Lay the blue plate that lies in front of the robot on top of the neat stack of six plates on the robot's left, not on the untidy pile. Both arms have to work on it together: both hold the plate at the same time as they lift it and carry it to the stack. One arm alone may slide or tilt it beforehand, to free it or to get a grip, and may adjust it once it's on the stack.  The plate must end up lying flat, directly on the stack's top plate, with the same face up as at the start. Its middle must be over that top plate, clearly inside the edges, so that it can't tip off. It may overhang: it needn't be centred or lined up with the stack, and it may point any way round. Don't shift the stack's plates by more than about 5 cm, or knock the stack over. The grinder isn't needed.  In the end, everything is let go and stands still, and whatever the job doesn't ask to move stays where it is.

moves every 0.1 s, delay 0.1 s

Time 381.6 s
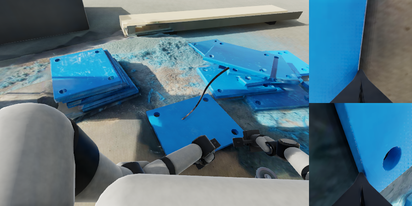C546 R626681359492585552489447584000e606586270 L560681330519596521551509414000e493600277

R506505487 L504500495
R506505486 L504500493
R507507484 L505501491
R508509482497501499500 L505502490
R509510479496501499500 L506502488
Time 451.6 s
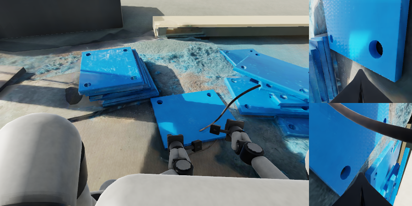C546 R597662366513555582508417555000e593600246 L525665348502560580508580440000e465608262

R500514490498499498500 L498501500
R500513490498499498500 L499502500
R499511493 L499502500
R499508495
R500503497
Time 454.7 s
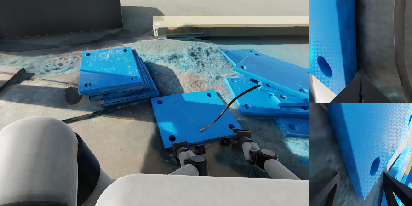C546 R610679363502560580501420560059e593597258 L531685343488580559516560422000e486606268

hold
L497500507
L495500510
L495500508
L496498508501500501500
L495497508502499501500
L494496510
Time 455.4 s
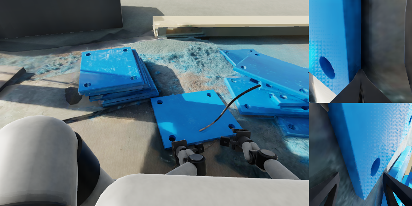C546 R610679363502560580501420560059e593597258 L530685345488580559517560422000e486606269

L493495512503499502500
L491494514503499502500
L490492515503499502500
L491492515503499502516
L492492515503499502516
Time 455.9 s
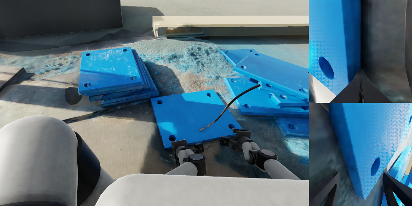C546 R610679363502560580501420560059e593597258 L530686345487580559517560422001e486606269

L492491515504500502515
L500500500500500500510
L500500500500500500509
L499499501500500500509
L499499502500500500509
L499500502500500500492
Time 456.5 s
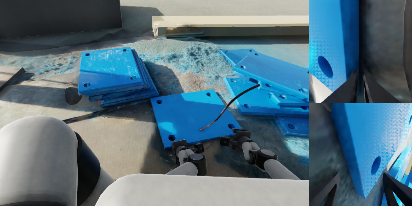C546 R610679363502560580501420560059e593597258 L530685345487580559518560422008e486606269

L499500502501500501492
hold
hold
hold
hold
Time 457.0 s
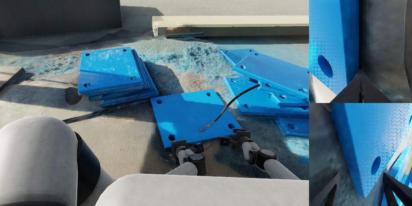C546 R610679363502560580501420560059e593597258 L530685345487580559517560422000e486606269

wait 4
L499500503
L497500506500501500500
L497499507
L497497509501501500500
L496496509
L495495511503500501500
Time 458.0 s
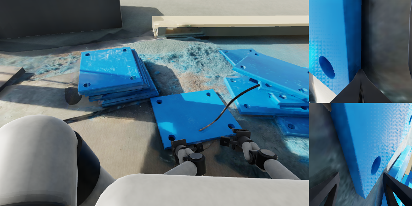C546 R610679363502560580501420560059e593597258 L530685345487580559517560422000e486606269

L493493513503500501500
L493493514503500501500
L494493513503500501518
L494493513503500501518
L493492514504500502516
L493492514504500502514
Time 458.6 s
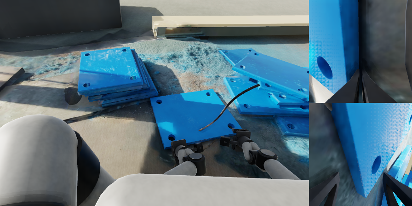C546 R609679363502560580501420560059e593597258 L530686345487581558517559421004e486606269

L493492514504500502514
L493492515504500502514
L493492515504500502514
L493492515504500502514
L493492515504500502514
L493492515504500501514
L493492514504500501514
L493492514504500502514
L493492514504500502514
L493492514504500502514
L493492514504500501514
L493492514504500501514
L493492514504500502514
L493492514504500502514
L493492514504500502514
R500501501 L494491514504500502519
R500501503 L494491513504500502519
R500501504 L494490512504500502523
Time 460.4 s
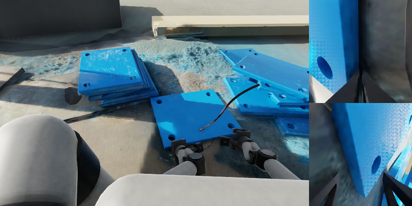C546 R610679363502560580501420560059e592597258 L530686345487580558517559421004e486606269

R499501503 L494490511504500502523
R499502502 L495490510504500501525
R499503502 L495490511504500501522
R499502502499500501500 L495490510504500502523
R500500500500500500500 L500500500500500500521 B500500500
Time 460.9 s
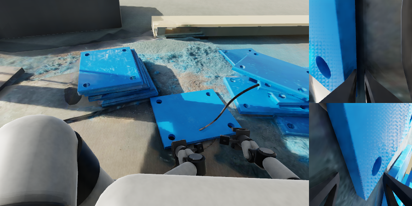C546 R610679365502560580502420560059e592597260 L530685344487580558517560421013e485606269

R500500500 L500500500500500500516
L500499501500500500516
L500499501500500500516
R501502499 L498502506500500500515
R501502499 L498502506501500500514
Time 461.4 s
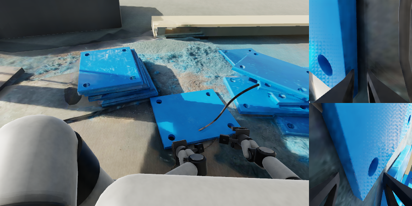C546 R609679365502560580502420560059e592597261 L530685344487580558517560421017e485606269

L498503505500500500514
L498502505500501500514
L498502505500501500514
L498502505501501499514
L498502505501501499514
L498502504500501500482
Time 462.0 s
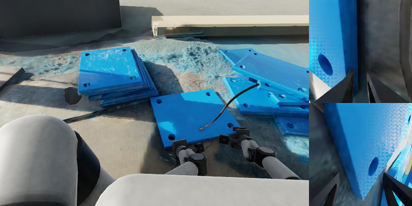C546 R609679365502560580502420560059e592597261 L530685344486580558517560422017e486606269

L498502504500501500482
L498501503500500500490
L500502499
L500503498
L499503498
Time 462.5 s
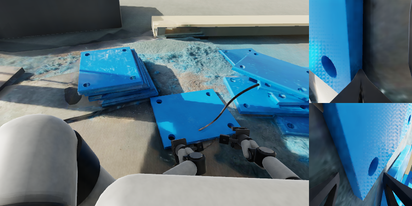C546 R609679365502560580502420560059e592597261 L530685346487580559517561422000e486606270

R499501502 L500504500
R498501503 L500506502
R498502504500499501500 L498504505
R497501505 L498499508502500500500
R497499506 L497498509
R497499505 L497498509
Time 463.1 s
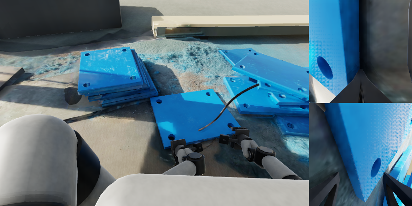C546 R609680366502561579502421561059e591597262 L529686346487580559516560422000e486605270

R497499504 L496496511502500500500
R497499504 L495495513
R497499504 L494494516503499500500
R498499504 L493494516503499501500
R498499503 L493493516503499501517
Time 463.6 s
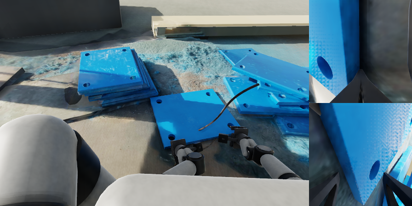C546 R609680367502561579502421561059e590597264 L529686346487580558517560422000e486605270

R499499502 L493493515504500501517
R498498502 L494493514504500501517
R498498502 L494494514503500501517
L494494514503500501517
L494494516504500501517
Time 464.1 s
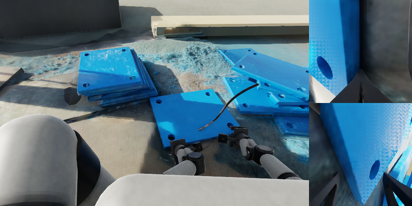C546 R609680367501561579502421561059e590597265 L529686346486580558517560422000e486606270

L495494518504500501517
L496495521504500501517 B495501501
L496495524504501500517 B492501502
R500499502 L498495527505501500517 B489501502
R501500502 L500495529505501500517 B487502504
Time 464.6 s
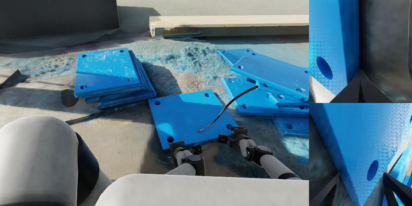C547 R610684364498560580501420560060e594601261 L530688337484581557519559422006e488611263

R500500500500500500500 L500500500500500500506 B500500500
R500500500 L500500500500500500500 B500500500
R503501499 L496506507
R502502498 L500502505
L503500505
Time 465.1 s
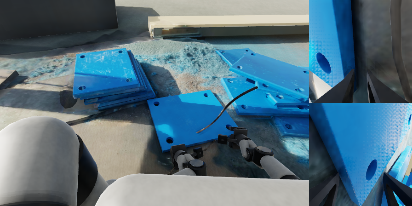C545 R610676370497560580500420560060e596594266 L531681340484581557518559421017e487604266

L503500504e503499502
R501502499
R501502499
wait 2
B496500503
B492501506
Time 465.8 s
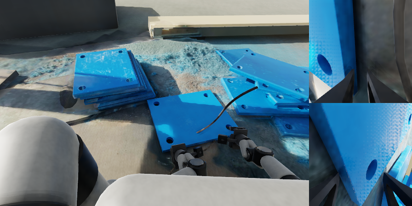C545 R610676370497560580500420560060e596594266 L532681341484581557519559421017e488604266

B489501508
B486502509
B490501507
B493501504
hold
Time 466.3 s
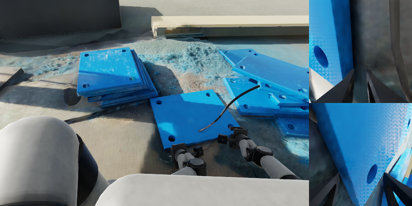C547 R609684363498560580500420560060e595601259 L531688335484581557518559421017e486611261

hold
hold
hold
R502501499 L502502504500500500483
R503500499 L504503509501501499483
R504500499500501499500 L506502513502501499495
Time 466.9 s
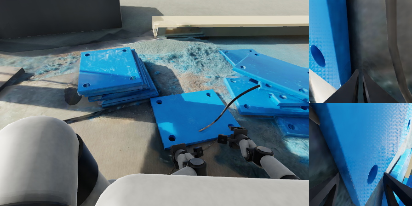C546 R607680366500560580502420560060e590597263 L528685340486581557517559421003e483607267

R505499500 L506501514502501499500
R504499500 L503498513502501500500
R504500500 L498497512503500501500
R503500500 L495497510503500501500
R503499501 L498497507
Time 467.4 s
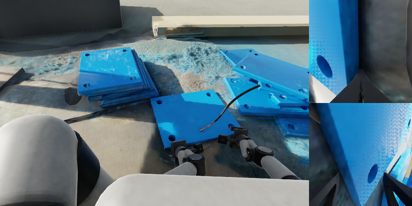C546 R607680366500560580502420560060e591597262 L529686344487580558517560422000e485606269

R503499501 L498496507
R503500501 L497494509502500501500
L495493512503500501500
L495493512504500502500
L495493511503500502514
L495492512504500501508
